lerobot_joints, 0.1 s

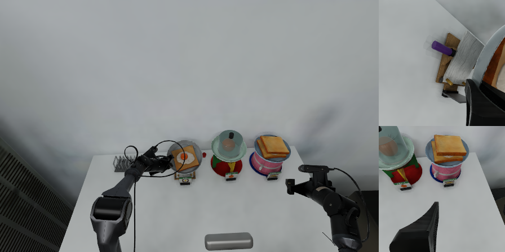R joints -25 52 -48 18 46 -25, 261 -364 262, 70 -9 -70, -12 -99 1, 95. L joints -7 111 -76 -48 32 5, 469 151 114, 46 -46 -76, 23 -77 60, 5. Camera -101 59 959, 70 -2 -71, -5 -100 -2
{"right_j1.pos": -25.0, "right_j2.pos": 52.2, "right_j3.pos": -47.9, "right_j4.pos": 17.9, "right_j5.pos": 46.2, "right_j6.pos": -25.5, "right_grip.pos": 96, "left_j1.pos": -6.9, "left_j2.pos": 110.8, "left_j3.pos": -75.6, "left_j4.pos": -48.3, "left_j5.pos": 32.4, "left_j6.pos": 5.2, "left_grip.pos": 5}

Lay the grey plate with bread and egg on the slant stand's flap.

{"right_j1.pos": -25.0, "right_j2.pos": 52.2, "right_j3.pos": -47.9, "right_j4.pos": 17.9, "right_j5.pos": 46.2, "right_j6.pos": -25.5, "right_grip.pos": 96, "left_j1.pos": -7.2, "left_j2.pos": 113.9, "left_j3.pos": -77.1, "left_j4.pos": -50.9, "left_j5.pos": 29.5, "left_j6.pos": 7.4, "left_grip.pos": 0}
